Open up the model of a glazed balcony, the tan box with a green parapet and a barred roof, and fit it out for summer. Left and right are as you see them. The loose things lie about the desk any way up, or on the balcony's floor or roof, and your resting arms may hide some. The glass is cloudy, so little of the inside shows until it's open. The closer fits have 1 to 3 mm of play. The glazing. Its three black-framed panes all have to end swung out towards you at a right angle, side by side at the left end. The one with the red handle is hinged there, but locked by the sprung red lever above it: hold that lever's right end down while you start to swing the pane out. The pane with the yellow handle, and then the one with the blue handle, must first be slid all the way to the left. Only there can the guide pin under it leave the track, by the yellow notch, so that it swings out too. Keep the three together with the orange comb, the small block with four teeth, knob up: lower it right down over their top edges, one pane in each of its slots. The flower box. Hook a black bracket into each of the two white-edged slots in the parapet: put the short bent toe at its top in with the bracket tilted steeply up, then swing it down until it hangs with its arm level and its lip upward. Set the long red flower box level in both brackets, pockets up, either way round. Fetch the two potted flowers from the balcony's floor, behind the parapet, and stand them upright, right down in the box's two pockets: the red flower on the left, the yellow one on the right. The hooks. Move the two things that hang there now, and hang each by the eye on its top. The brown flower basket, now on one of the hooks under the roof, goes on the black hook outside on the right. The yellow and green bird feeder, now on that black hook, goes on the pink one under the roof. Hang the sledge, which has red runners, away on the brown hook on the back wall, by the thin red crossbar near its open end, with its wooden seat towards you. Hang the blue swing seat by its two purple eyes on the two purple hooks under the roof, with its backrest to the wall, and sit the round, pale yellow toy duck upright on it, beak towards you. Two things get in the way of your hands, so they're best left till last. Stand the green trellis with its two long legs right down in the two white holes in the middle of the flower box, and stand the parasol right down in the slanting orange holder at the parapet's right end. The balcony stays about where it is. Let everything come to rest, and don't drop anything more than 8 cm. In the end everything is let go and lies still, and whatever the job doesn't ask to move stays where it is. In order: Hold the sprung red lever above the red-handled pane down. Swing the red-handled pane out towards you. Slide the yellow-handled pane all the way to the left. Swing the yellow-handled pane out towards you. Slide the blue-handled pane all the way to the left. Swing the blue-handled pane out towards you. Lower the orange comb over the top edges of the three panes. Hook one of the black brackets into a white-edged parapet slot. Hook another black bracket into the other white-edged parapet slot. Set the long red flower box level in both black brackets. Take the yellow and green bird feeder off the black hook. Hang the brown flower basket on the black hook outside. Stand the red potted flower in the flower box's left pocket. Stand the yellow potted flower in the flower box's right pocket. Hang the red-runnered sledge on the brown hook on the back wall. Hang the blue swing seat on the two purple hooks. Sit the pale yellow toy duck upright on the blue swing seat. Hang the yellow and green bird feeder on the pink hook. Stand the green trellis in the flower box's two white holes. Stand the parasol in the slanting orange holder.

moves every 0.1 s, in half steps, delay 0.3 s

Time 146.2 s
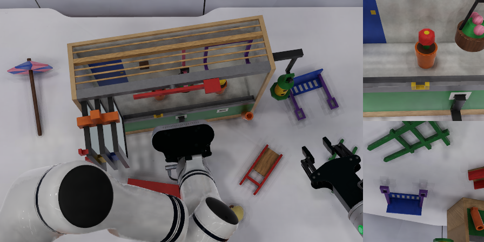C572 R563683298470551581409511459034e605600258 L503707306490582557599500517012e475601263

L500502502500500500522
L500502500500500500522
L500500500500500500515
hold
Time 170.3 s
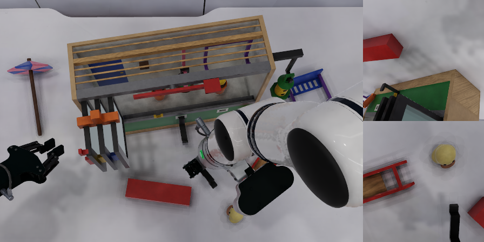C572 R512697292488599508419495442012e533565270 L446683296560550562421527555017e412595262

R508498503498538504490
R510498503500538504490
R510498503499538506490
R510498503499538506490
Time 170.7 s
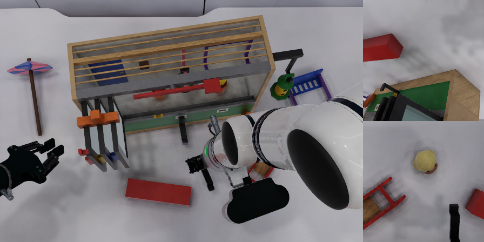C572 R513697292488599510406492467012e532564269 L446683296560550562421527555017e412595262

R510498503499540506490
R510500501497540506490
R510500503497540506490
R509500505497538506490
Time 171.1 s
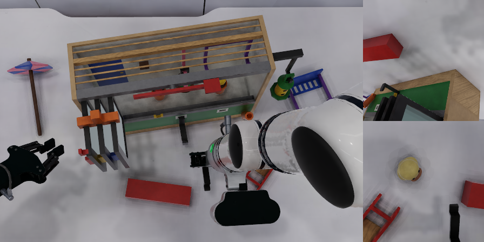C572 R515697292488598513401488494012e533563270 L446683296560550562421527555017e412595262

R508500503497538506490
R508500503497540506490
R508500501497540506490
R508500503499538508490
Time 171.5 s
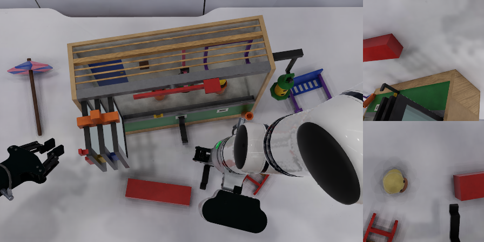C572 R516697293487598515404484523012e534563270 L446683296560550562421527555017e412595262

R510500503499538508490
R514500504497540506490
R510500503497540506490
R506500503497538508490
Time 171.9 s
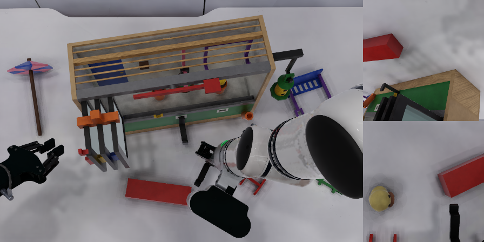C572 R517697293487598517415480549012e536563271 L446683296560550562421527555017e412595262

R508500503497540508490
R511498505497540508490
R510498503495538508490
R510500503495540508490e502498500
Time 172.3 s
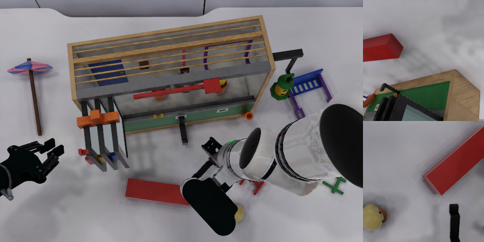C572 R519697293487597519433478571012e538563272 L446683296560550562421527555017e412595262

R508500503497540508490e500500500
R506500501497534506490
R506500499495536506490
R506500503495538506490
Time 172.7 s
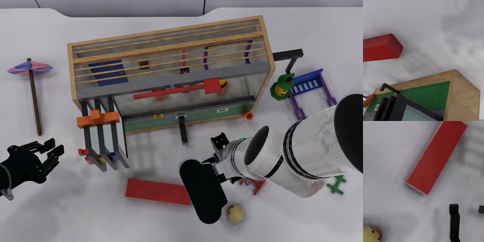C572 R520696294487597520459477588012e540563273 L446683296560550562421527555017e412595262

R506498505495538508490e517500506
R506498503495538508490e521500508
R512498503495542506490
R508498503495540506490
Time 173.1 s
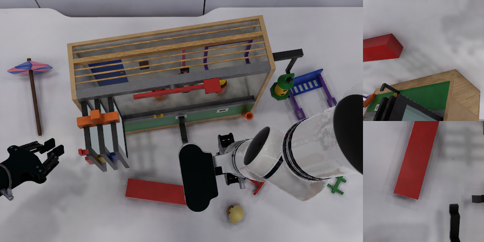C572 R521696294488597520484478596012e540563273 L446683296560550562421527555017e412595262

R506498503495538508490
R506498503495538508490
R509498505495540506490
R506498503495540506490
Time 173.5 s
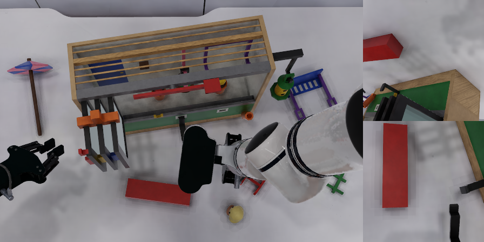C572 R522696294489597519513482598012e542563274 L446683296560550562421527555017e412595262

R504498502495538506490
R504498502495538506490
R506498503495540506490
R504498502494540503490
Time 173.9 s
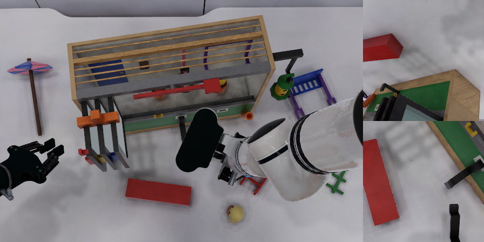C572 R524696294490598519541487590012e544563274 L446683296560550562421527555017e412595262

R506498503494540503490
R510498503494542503490
R510498503494538503490
R510498503494540503490
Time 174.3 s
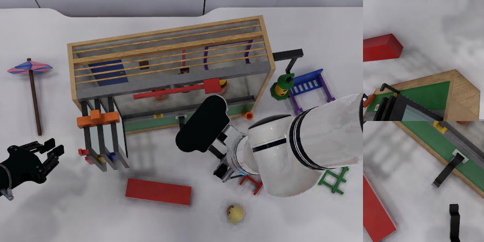C572 R524695294492598517564492577012e545563275 L446683296560550562421527555017e412595262

R510498503494542503490
R508498503494540501490
R509500505494540501490
R507500507494540501490
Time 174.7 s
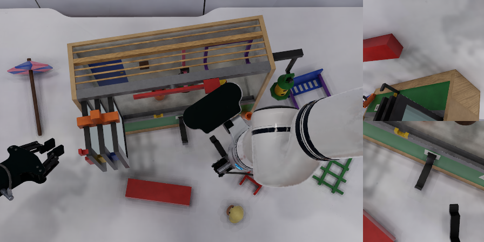C572 R525695293494599514583497556012e549564276 L446683296560550562421527555017e412595262

R507500509494538499490
R505500513496528500490
R504500515496518500490e519516506
R503502512496514500490e519516506
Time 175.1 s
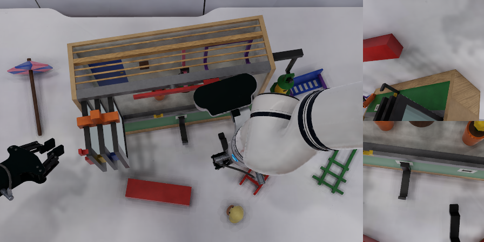C572 R526695294497599511595500531012e551565277 L446683296560550562421527555017e412595262

R507502511498508500490
R506502503
hold
hold
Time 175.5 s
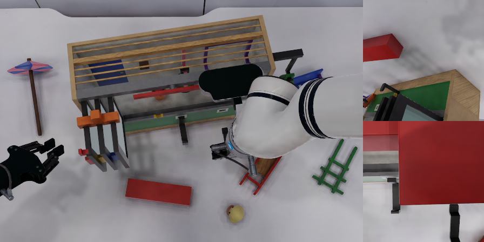C572 R526695296498600508598500519012e554568278 L446683296560550562421527555017e412595262

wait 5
R499500512
R498500520
R498500522
R497502508
R497502506
